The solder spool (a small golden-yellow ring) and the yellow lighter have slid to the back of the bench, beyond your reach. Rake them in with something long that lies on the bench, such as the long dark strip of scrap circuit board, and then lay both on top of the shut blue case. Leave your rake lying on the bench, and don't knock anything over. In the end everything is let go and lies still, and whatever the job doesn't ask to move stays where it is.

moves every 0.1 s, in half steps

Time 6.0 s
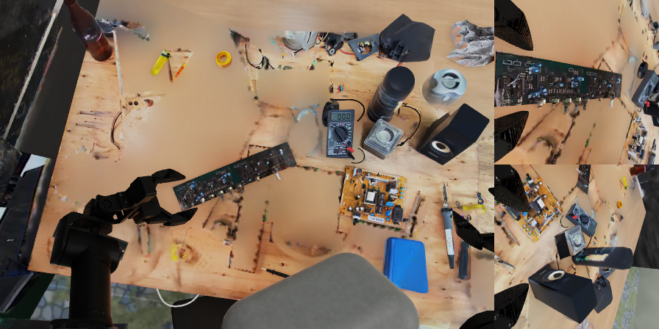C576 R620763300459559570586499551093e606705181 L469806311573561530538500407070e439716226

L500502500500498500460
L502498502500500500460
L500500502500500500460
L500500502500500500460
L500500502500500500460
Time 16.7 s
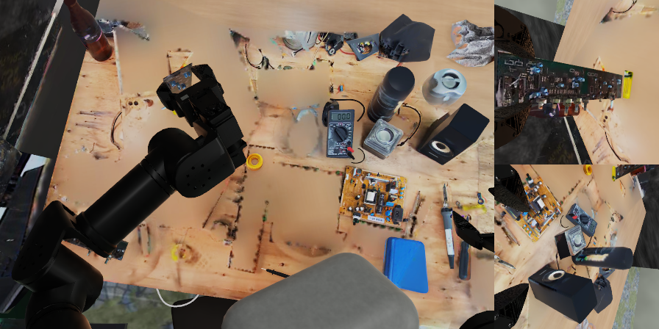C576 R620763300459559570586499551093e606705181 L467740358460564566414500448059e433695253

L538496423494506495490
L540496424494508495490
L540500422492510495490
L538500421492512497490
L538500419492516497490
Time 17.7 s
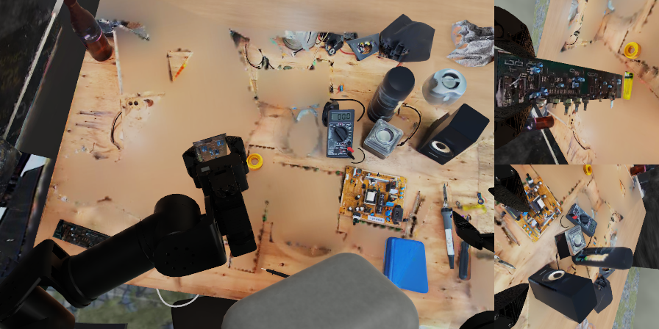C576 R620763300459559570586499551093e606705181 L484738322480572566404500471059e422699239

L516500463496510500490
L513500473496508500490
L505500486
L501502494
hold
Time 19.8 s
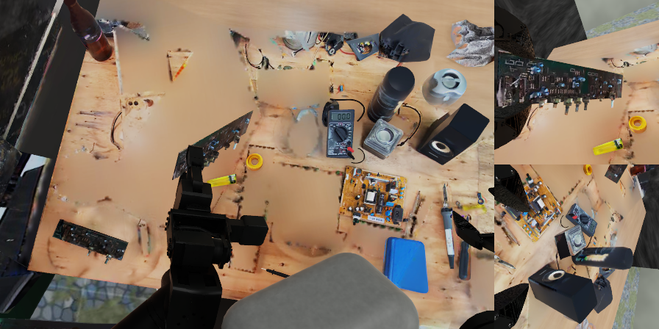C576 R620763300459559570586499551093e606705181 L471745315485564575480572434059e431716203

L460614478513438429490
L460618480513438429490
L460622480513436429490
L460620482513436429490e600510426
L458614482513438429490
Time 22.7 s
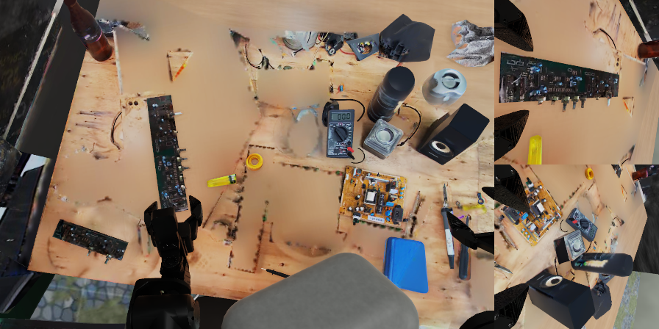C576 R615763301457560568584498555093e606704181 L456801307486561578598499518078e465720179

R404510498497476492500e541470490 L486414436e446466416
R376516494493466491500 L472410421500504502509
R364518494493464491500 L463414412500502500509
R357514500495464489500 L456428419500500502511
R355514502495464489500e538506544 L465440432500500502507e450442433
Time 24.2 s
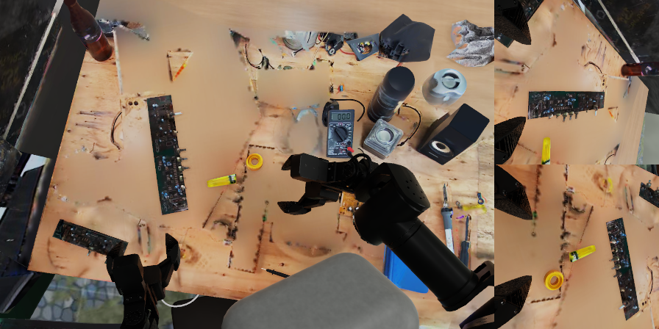C576 R517786311442581508509496599074e603717237 L446776282486561578598500517092e447703153

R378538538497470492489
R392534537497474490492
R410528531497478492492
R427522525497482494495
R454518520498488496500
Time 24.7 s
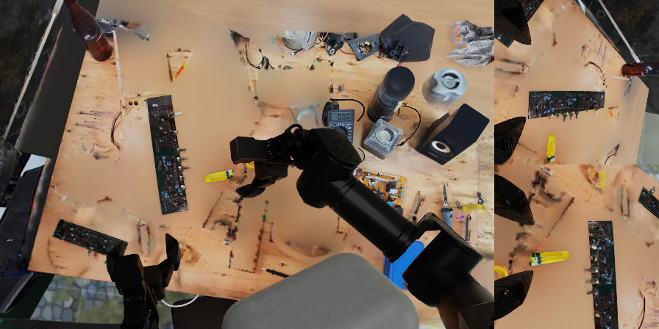C576 R494793318447584494489500599063e582715258 L446776282487561578598500517092e446702153

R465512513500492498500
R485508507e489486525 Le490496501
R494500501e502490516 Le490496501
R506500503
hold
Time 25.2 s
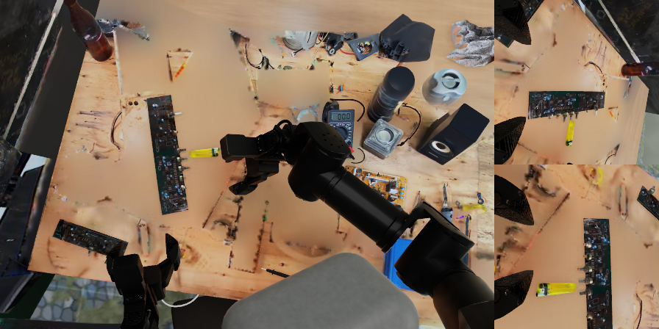C576 R490794319447585493487500599062e578713262 L446776282486561578598500517092e445702153

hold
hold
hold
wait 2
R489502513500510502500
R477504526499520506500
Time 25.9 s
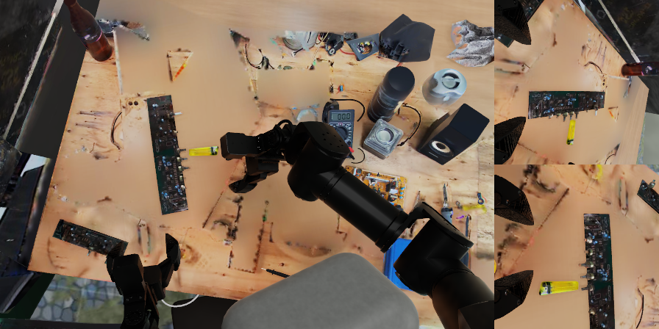C576 R490795321446584496491499600062e577712262 L446776282487561578598500517092e445702153

R455506544501534512500
R444510559500548516500
R440514556498548516494e447492503
R447518551498544516494e454482518
R473530533499524508493
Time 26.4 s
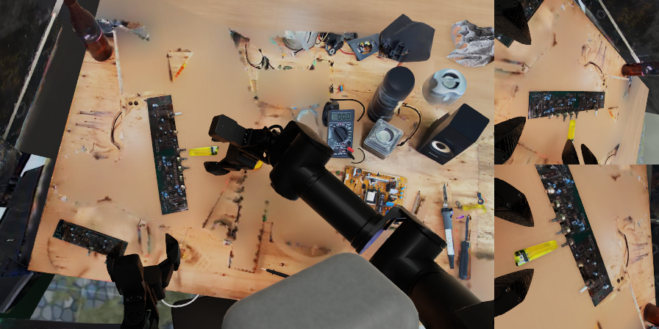C576 R477798335439577519529499596057e566711263 L446776282487561578598500517092e445702153

R487542509498508502500
R500540502
R500532500
R498518500502498498485
R502508500502498496485
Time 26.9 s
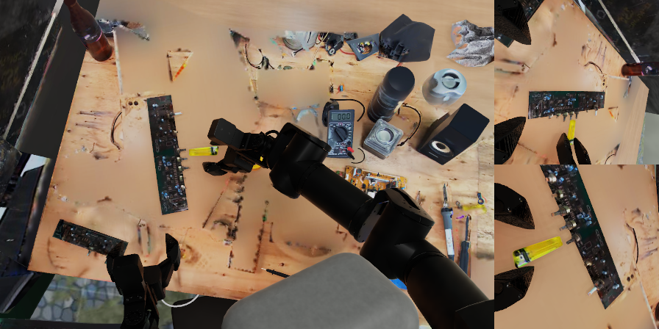C576 R477806336439577520532500595048e562706268 L446776282487561578598500517092e445702153

R498500500500500500475
R496498498500500502482
R496498498500500502489
hold
hold
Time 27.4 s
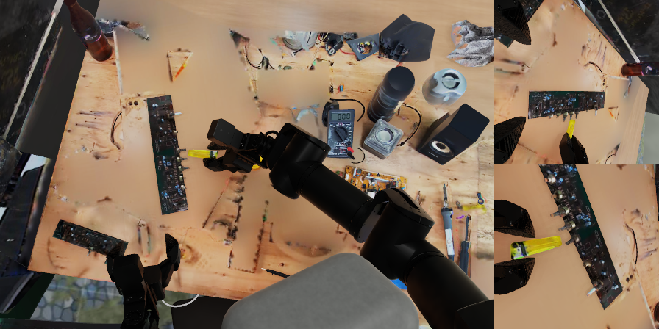C576 R476806336439577520531500595027e562706268 L446776282487561578598500517092e445702153

hold
hold
R500500500500500500484
R500500500500500500484
R500500500500500500488
R500500500500500500491
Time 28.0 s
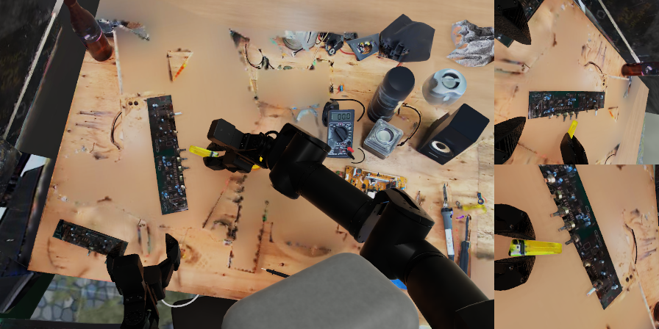C576 R476806336439576520532500595021e563707268 L446776282487561578598500517092e445702153

R500500500500500500491
R500500500500500500491
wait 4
R506482497
R513464493
R524428484
R531404475
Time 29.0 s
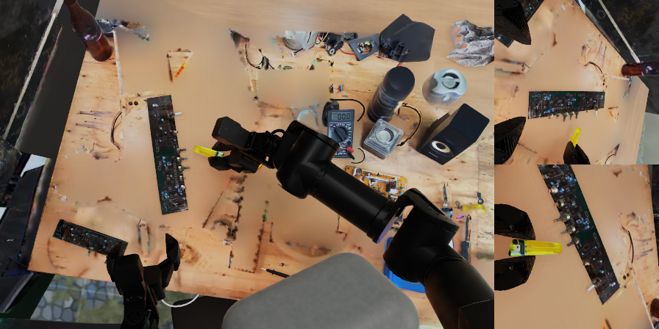C576 R481797333440577520532500595021e576709266 L446776282487561578598500517092e445702153

R559406458502496502490
R584424442e632502471
R610464429502496500490e637496453
R616488421
R621504416498496500490
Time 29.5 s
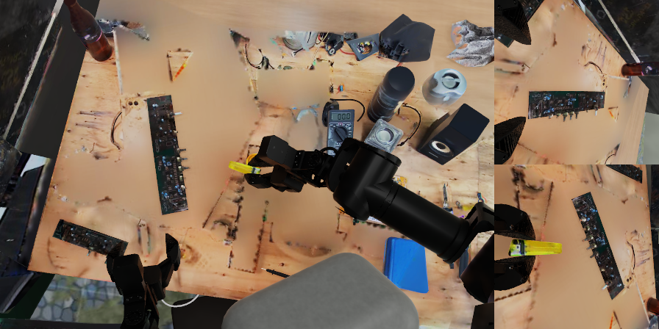C576 R506784318439577519529499596021e608708256 L446776282487561578598500517092e445702153

R621502416
R623502418500496500490
R625504416
R627506416498496498490
R627506416e587418434
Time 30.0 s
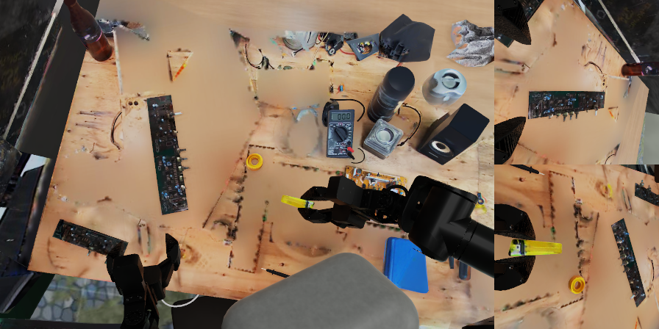C576 R536784298437576517526499597021e635692240 L446776282487561578598500517092e445702153

R627506416498498498490e576408443
R627508412498496498490
R629510412
R631510413496496496490
R632512411496496496490
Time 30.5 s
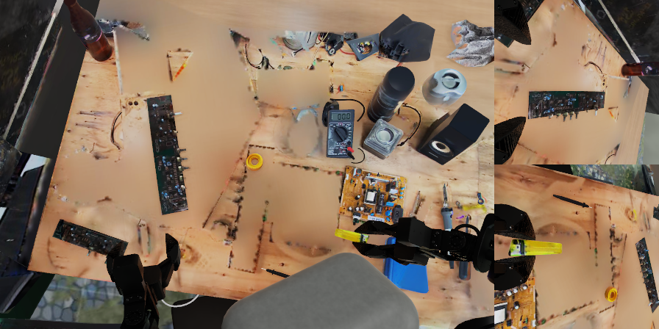C576 R567783278436575516523498597021e650667235 L446776282487561578598500517092e445702153

R636512411496496496490
R632514409494496495490
R632516411496498496490
R604538428
R580562444496498496490
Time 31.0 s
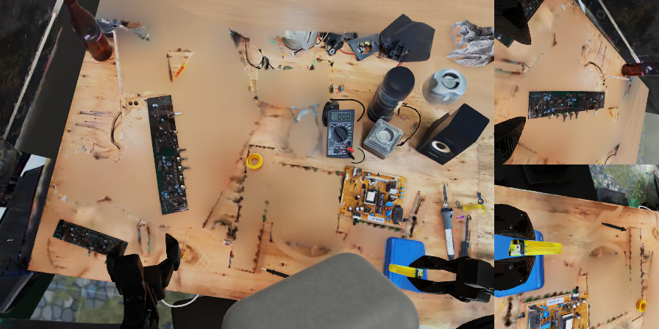C576 R595788260437576514520499598021e651658237 L446776282487561578598500517092e445702153

R537562474
R515560493
R499544508
R499532508
R499516506
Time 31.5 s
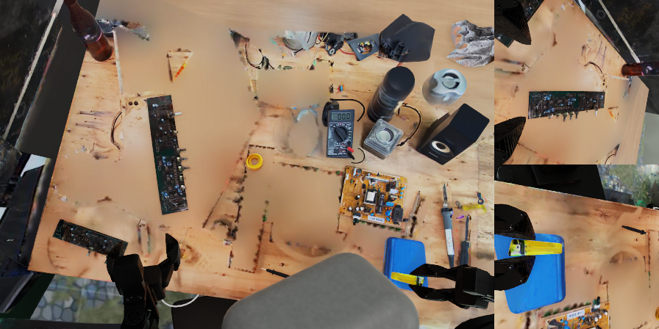C576 R599799257437577513520500598021e650670228 L446776282487561578598500517092e445702153

R500506502
hold
hold
hold
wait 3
R498500502500500500514
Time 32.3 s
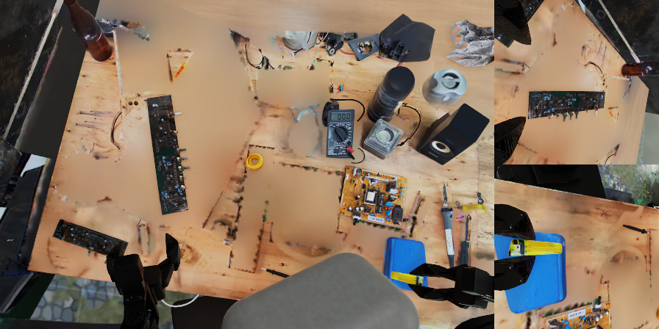C576 R599800257437577514521500598021e649671228 L446776282487561578598500517092e445702153

R500500500500500500513
R500500500500500500510
hold
hold
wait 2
R500480500
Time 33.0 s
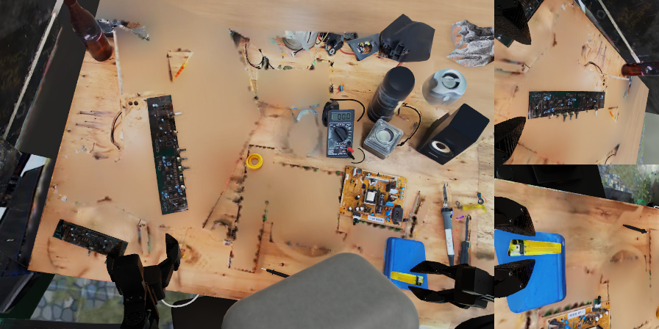C576 R598799258437576514521499598032e650669229 L446776282487561578598500517092e445702153

R500462500
R489432507
R477412512498502500500
R436436542496508498514
R405470563494512495514
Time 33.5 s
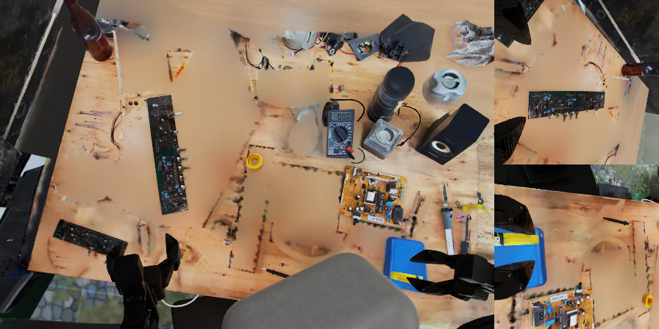C576 R591786264440579516526501597039e651655239 L446776282487561578598500517092e445702153

R377474586500514502521
R380478595502514500515
R376482596502516502518
R375482600502516502512
R375486602504518502514
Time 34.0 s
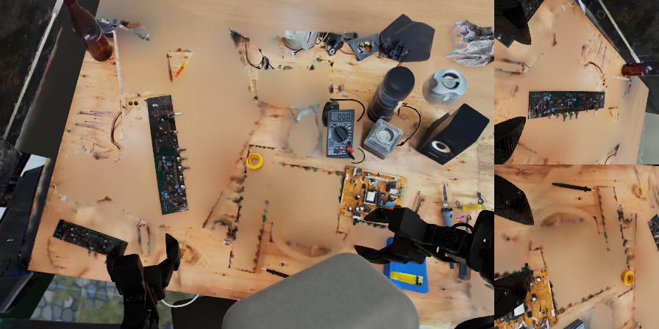C576 R563785286446581522540501592064e647672235 L446776282487561578598500517092e445702153

R375490606504518502509e436656480
R375498602502516502509e411654505
R375502602504516502505
R380512599502516500500
R382520595500516498500
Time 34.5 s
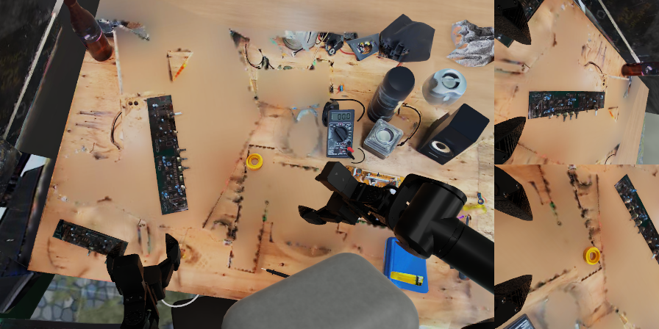C576 R534788309451582530553500584074e624704238 L446776282487561578598500517092e445702153

R391522588500514498500
R398522580500512500500
R419522566500512498500
R434518554500510498500e410522533
R454512536
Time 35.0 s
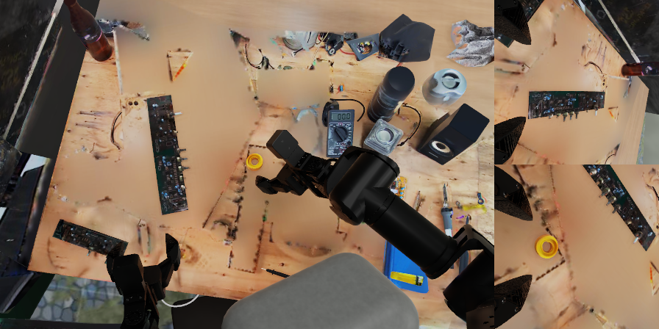C576 R513794326456583535562500579074e599715250 L446776282487561578598500517092e445702153

R470510523498504500500
R488506515
R496502504
hold
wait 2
R498516504
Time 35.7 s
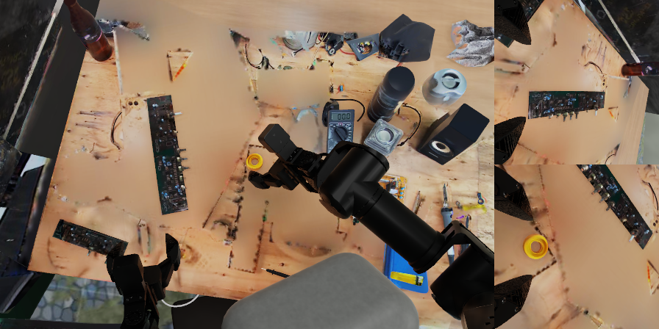C576 R510795329456583535563500578074e593716252 L446776282487561578598500517092e445702153

R491532507
R485542507500500500490
R483544508500500500490
R485540507500500500488
R487534507500500500493
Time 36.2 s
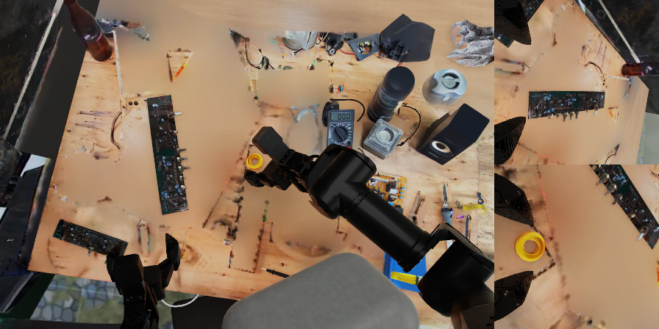C576 R507805331457583536563500577063e588716253 L446776282487561578598500517092e445702153

R494520503498500500485
R498506500498500500488
R498498502500500500475
R498500500500500500480
R498500500500500500487
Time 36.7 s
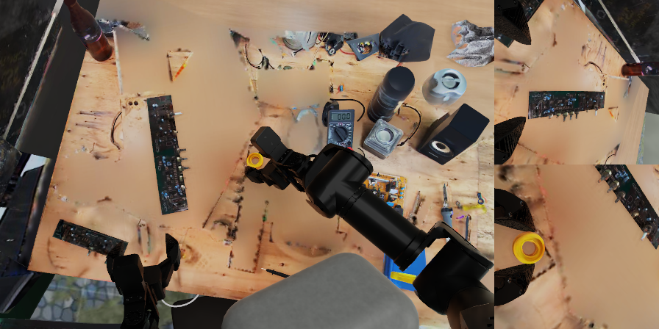C576 R506806332457583535563500577044e587716254 L446776282487561578598500517092e445702153

R498500500500500500491e505496507
R498500500500500500491e505496507
R504500500500498500491
R504500502
hold
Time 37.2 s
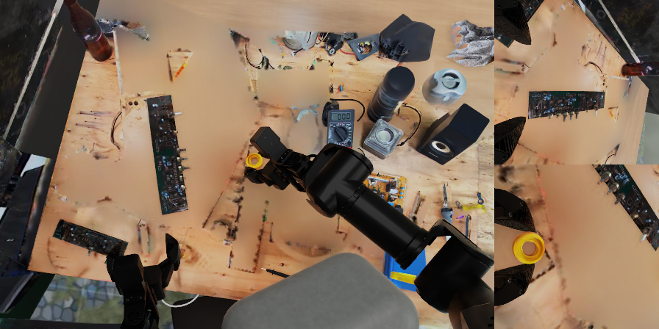C576 R506806331456583535563500578044e587716255 L446776282487561578598500517092e445702153

hold
hold
hold
hold
hold
R504482496
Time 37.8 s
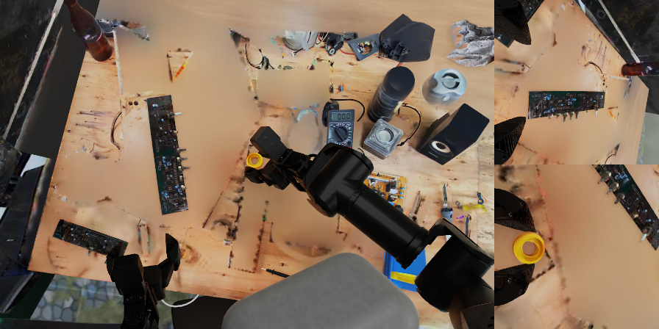C576 R506806331456583535563500578043e588715255 L446776282487561578598500517092e445702153

R509466493
R517430490
R524406484
R553408471
R579424452
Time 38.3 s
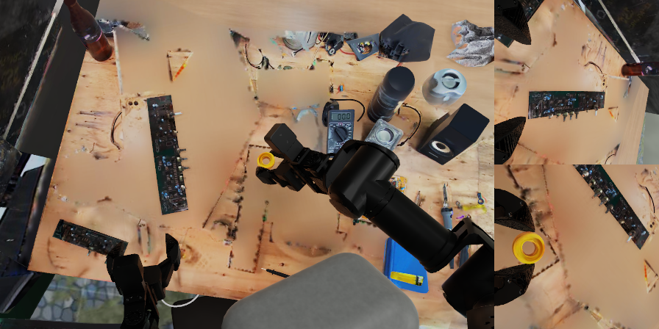C576 R513789327456583535563501578043e598714252 L446776282487561578598500517092e445702153

R607464432
R612486427
R621502420
R619502419e598448407
R621504420e592434409
